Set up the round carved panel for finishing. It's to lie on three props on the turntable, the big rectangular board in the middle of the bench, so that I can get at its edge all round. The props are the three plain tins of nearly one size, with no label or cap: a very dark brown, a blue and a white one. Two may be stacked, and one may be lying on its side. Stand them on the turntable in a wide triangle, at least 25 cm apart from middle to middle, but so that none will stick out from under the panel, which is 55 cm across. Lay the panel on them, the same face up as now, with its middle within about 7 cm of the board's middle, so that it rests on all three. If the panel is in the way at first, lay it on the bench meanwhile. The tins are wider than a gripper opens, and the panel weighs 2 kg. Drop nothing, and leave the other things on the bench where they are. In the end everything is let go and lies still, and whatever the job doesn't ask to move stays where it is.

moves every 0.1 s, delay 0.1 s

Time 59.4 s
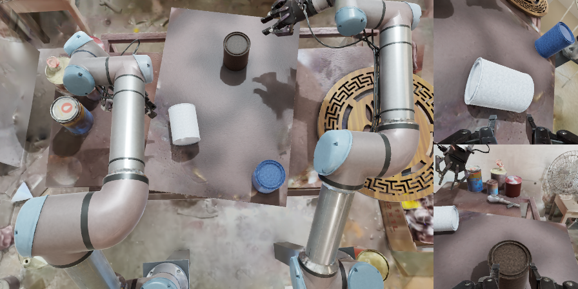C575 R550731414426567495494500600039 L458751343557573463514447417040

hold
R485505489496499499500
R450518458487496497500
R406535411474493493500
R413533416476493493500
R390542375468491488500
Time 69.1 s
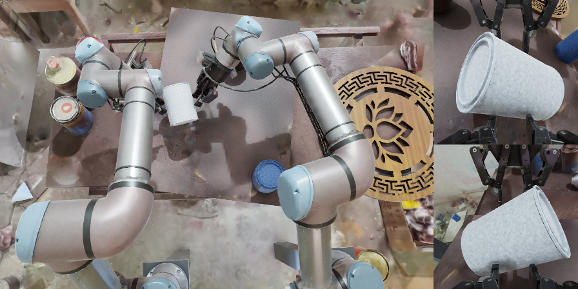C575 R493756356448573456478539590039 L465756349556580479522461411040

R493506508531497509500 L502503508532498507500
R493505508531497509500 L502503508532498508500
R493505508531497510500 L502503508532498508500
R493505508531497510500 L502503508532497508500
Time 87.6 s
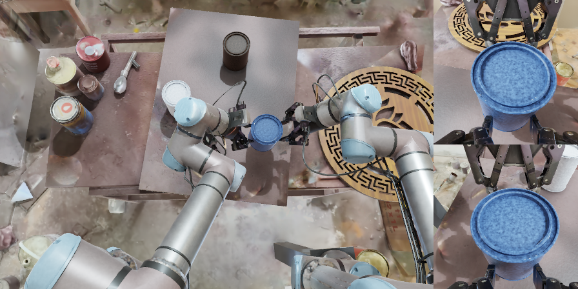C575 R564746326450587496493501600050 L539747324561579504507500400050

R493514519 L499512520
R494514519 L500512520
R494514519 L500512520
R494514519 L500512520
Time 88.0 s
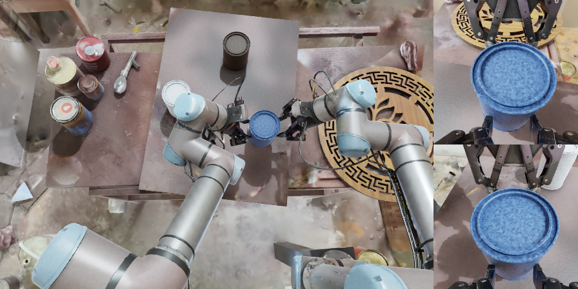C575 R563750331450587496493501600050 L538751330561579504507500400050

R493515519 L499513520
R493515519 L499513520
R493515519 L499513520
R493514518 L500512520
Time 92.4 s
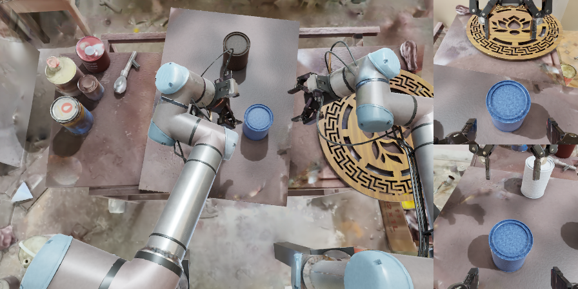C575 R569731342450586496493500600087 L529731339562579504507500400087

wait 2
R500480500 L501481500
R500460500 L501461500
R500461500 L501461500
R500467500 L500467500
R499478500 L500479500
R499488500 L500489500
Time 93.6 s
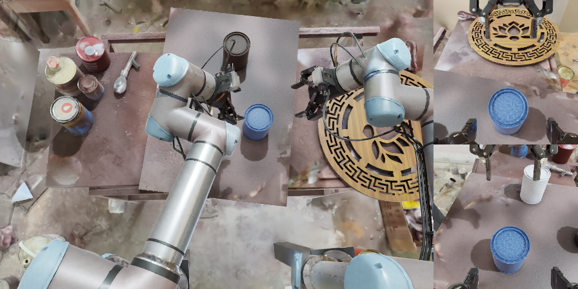C575 R569721342450586496493500600087 L530722339561579504507500400087

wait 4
R500502499
hold
hold
R509501507499503499500
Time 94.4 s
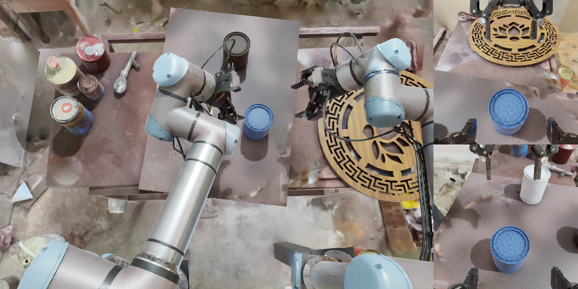C575 R569721342450586496493500600087 L530721339562579505507500400087

R537504526496510497500
R582509551491522495500
R639517574485536492500
R625516564487532493500
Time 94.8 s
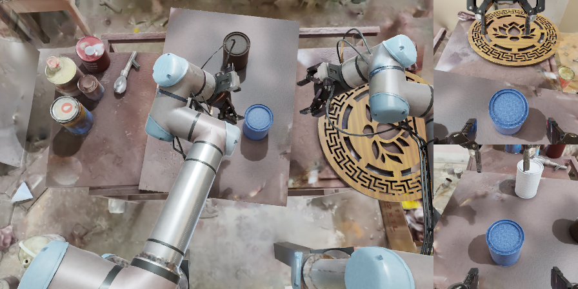C575 R577722347451587497501503600087 L530722339562579504507500400087

R598512547490525495500
R634519549486532494500
R605515535489525495500
R667526540483539494500
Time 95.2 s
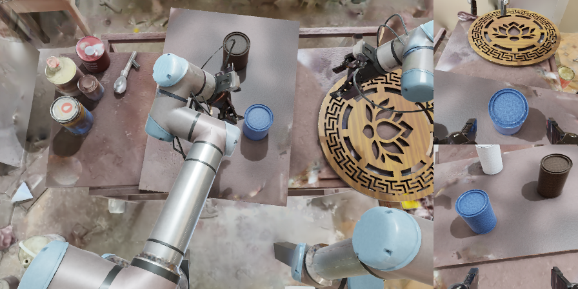C575 R610727362456590500530514594087 L530722339562579504507500400087

R636522529487531495500
R606517520490524496500
R653527512485534495500
R622522507488527496500
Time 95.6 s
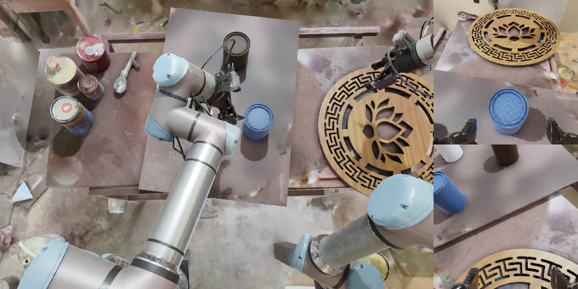C575 R641732369460592501553522582087 L530722339562579504507500400087

R599518503490522497500
R647529491486532497500
R618524490489526498500
R673537471484538497500
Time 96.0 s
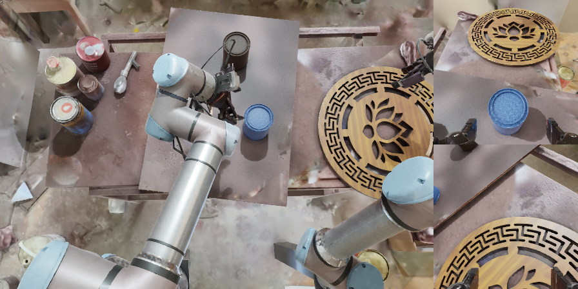C575 R667736370462593501569527568087 L530722339562579504507500400087

R638531473487530497500
R605524476490523498500
R629531458487529498500
R598524465490522499500
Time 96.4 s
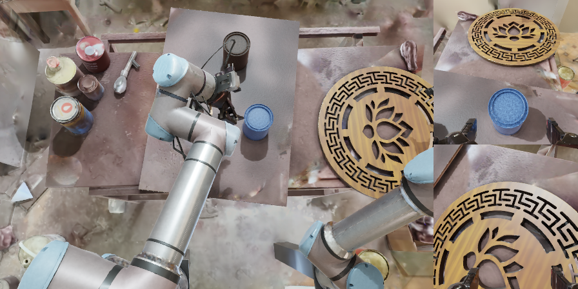C575 R703744363465594500584532543087 L530722339562579504507500400087

R627533447487529498500
R597526456490523499500
R603529448489525499500
R585525453491521499500
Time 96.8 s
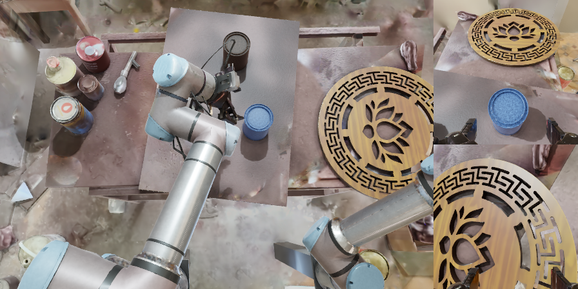C575 R730751352466594499592534521087 L530722339562579504507500400087

R563519464493515500500
R541512476496510500500
R522507486498505500500
R511504493499503500500
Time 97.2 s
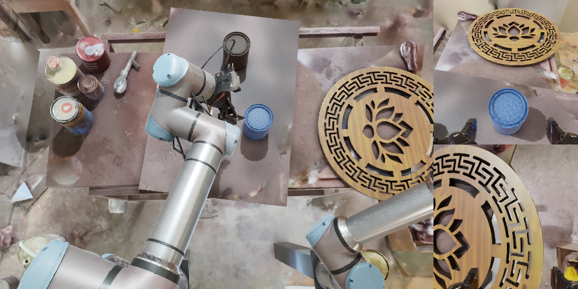C575 R744755344466594498594535508087 L529722339561579504507500400087

R506502496
R503501498
R502501499
hold
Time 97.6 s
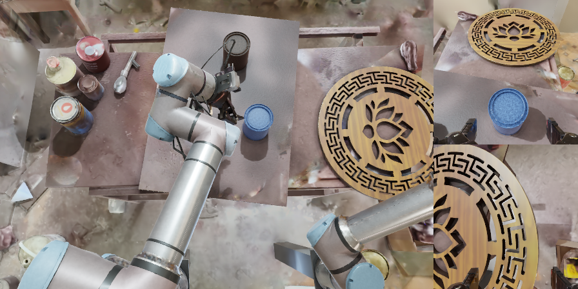C575 R745755343466594498594535506087 L530722339562579504507500400087

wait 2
L504501501501501501500
L514505504503506502500
L530511509508513505500
L551520514513523507500
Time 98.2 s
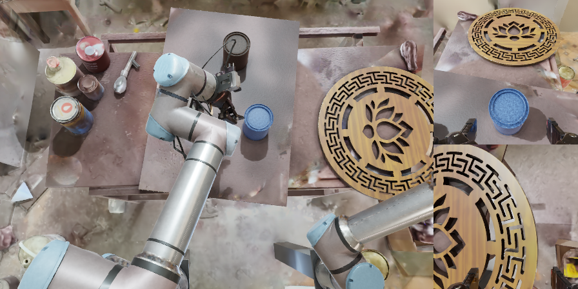C575 R745756343466594498594534506087 L531722340561579504504502400087

L571529517518532510500
L592537518523540512500
L610545516526548513500
L625552511529553514500
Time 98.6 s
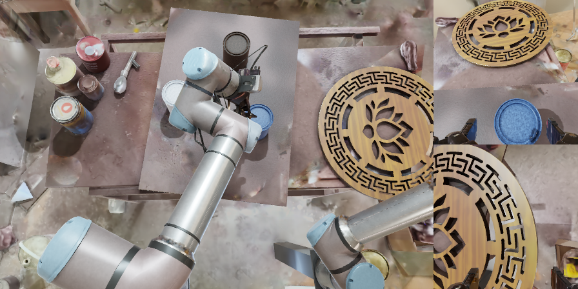C575 R745756343466594498594534506087 L549729344555584501477517404087

L600542506523542510500
L607545500523545511500
L612548493524547511500
L622554486525552511500
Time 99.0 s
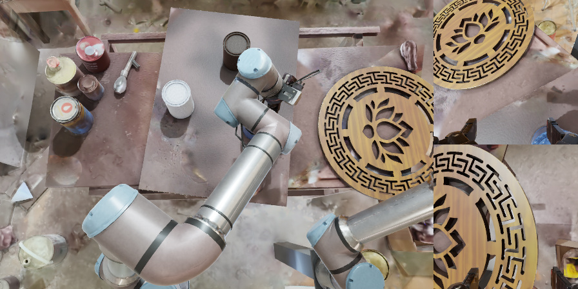C575 R745756343466594498594535506087 L572739346547588500444530423087

L598544486520541509500
L598545480520542509500
L594544476519540508500
L592543473518539508500
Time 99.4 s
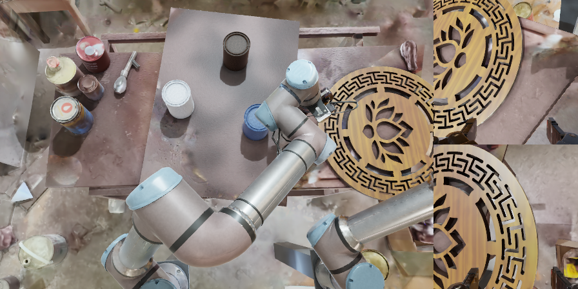C575 R745756343466594498594535506087 L597750343540592500418536455087

L582540473516535507500
L564531477513527505500
L543521484508518503500
L525513490505511502500
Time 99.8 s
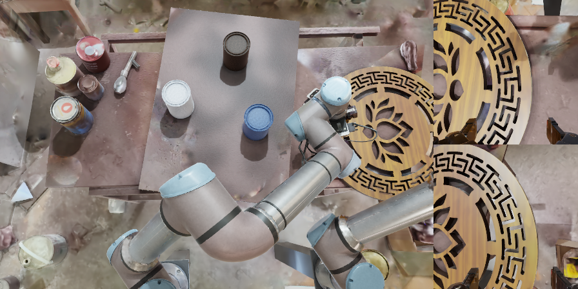C575 R745756343466594498594535506087 L618760336535594502407535488087

L513507494502506501500
L507504496501503501500
L503503498
L502502498
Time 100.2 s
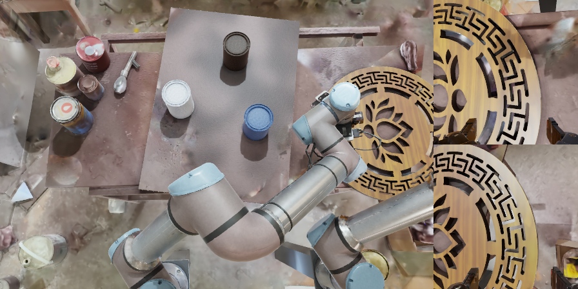C575 R745756343466594498594535506087 L621761335534594502406534493087

L501502499
hold
hold
hold
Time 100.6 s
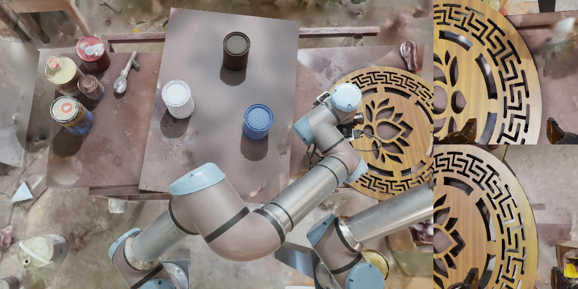C575 R745756343466594498594535506087 L622762335534594502406534494087

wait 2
R499506501 L499505501
R497512501 L498510501
R495517502 L498515502
R494521502 L497520503
R493522503 L496522503
R493523503 L496523504
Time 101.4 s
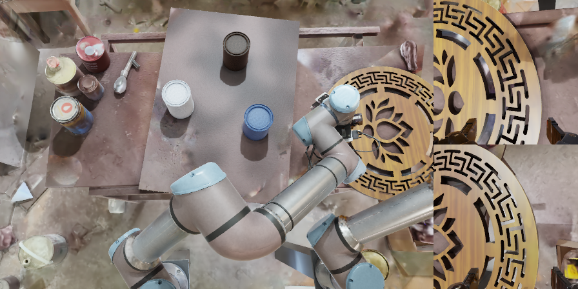C575 R744760343466594498594535506087 L622765335534594502406534494087

R493523503 L496524503
R494524503 L497524503
R495524502 L498525502
R496525501 L499525501
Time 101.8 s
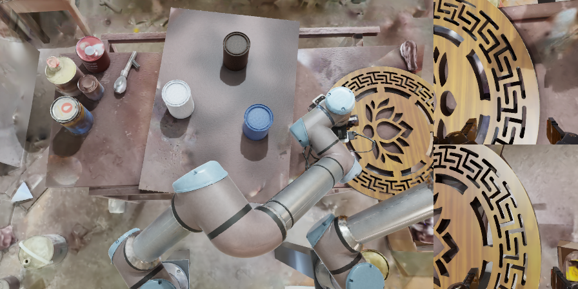C575 R743765344466594498594534506087 L621771336534594502406534494087

R496525501 L500525501
R497524500 L500524501
R497524500 L501522501
R497523500 L501520501
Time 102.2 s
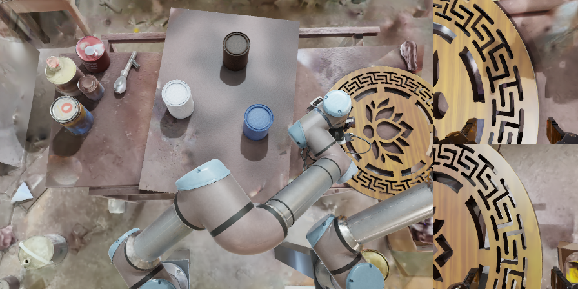C575 R742769344466594498594534506087 L621776336534594502406534494087

R497520500 L500517500
R497518501 L500516500
R497517501 L500514500
R497516501 L501514500
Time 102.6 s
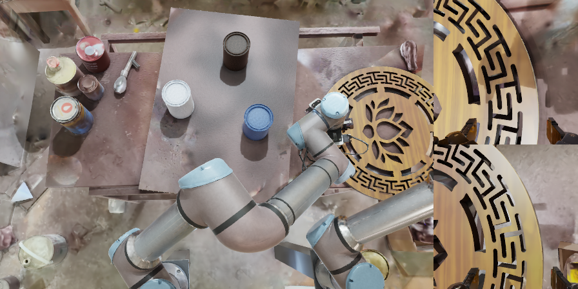C575 R742774344466594498594534506087 L622780336534594502406534494087

R498515500 L501513500
R498514500 L501512500
R498513500 L501511499
R498511500 L500508499
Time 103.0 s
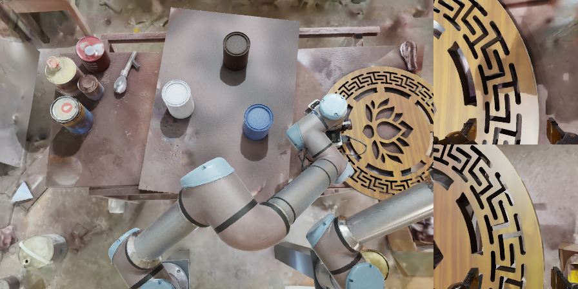C575 R741776344466594498594534506087 L622783336534594502406534494087

R498510500 L501507499
R497509500 L501507499
R497509500 L502506499
R496509500 L502506500
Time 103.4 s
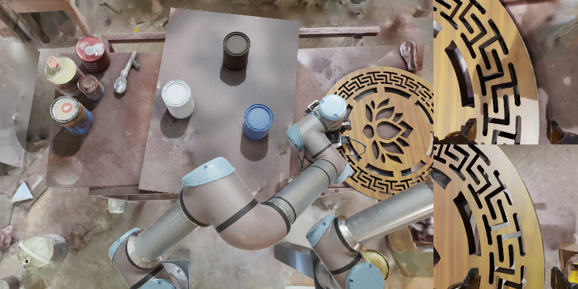C575 R741778344466594498594534506087 L622784336534594502406534494087

R497508500 L502506500
R497508500 L502505500
R497507500 L503504500
R497506500 L502503500
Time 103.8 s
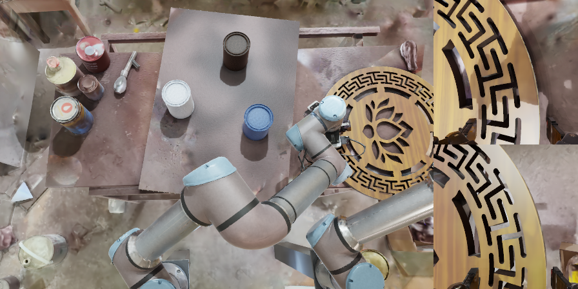C575 R740779344466594498594534506087 L622786336534594502406534493087

R497505500 L503502500
R497505500 L503502500
R496504500 L503502500
R496504500 L504502501
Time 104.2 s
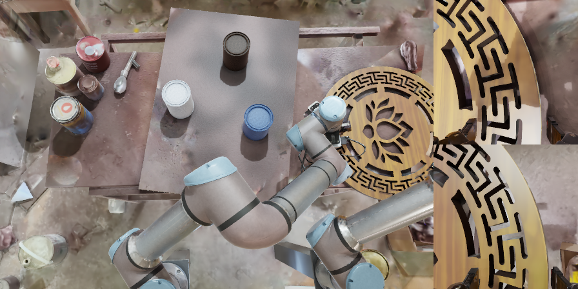C575 R740780344466594498594534506087 L623786336534594502406534493087

R496503501 L503501501
R496502501 L504500501
R496501501 L504500500
R496501501 L504499500
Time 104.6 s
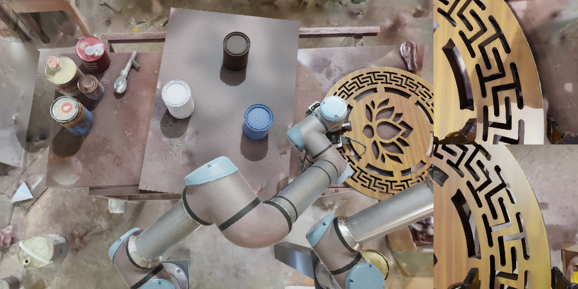C575 R739781344466594498594535506087 L624787336534594502406534494087

R496501500 L503500499
R496501500 L502500499
R496501500 L501500500
R497501501
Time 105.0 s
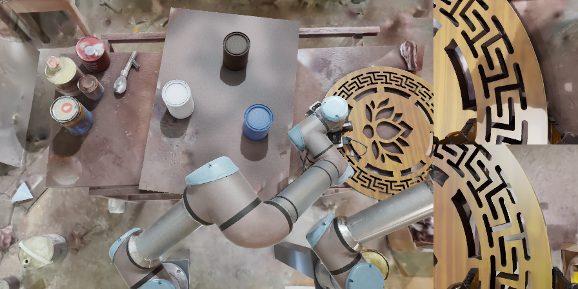C575 R739781344466594498594534506087 L624787336534594502406534493087

R497501501
R498501501
R498501501
R498501501
R498501501
R496501501 L502499500
R495501501 L503499500
R495500501 L504498500
R495500501 L504497500
R495498501 L504495500
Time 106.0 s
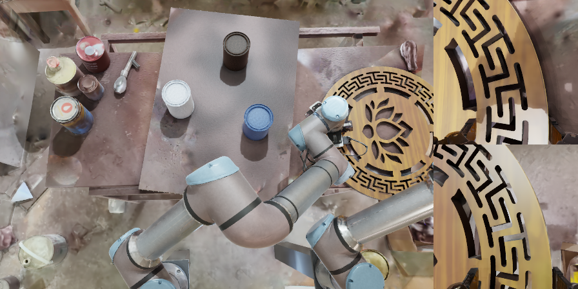C575 R739781344466594498594534506088 L624787336533594502406533493088

R495496501 L505492499
R495494501 L505489499
R495491501 L505486499
R495487501 L505481499
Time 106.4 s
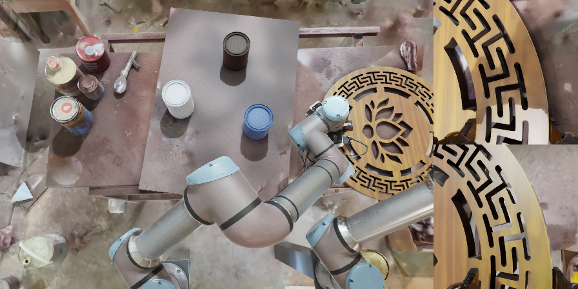C575 R738780343466594498594534506088 L624787336532595502406532493088

R496483501 L505477499
R496478502 L505470500
R496473502 L505465500
R494466502 L503458500
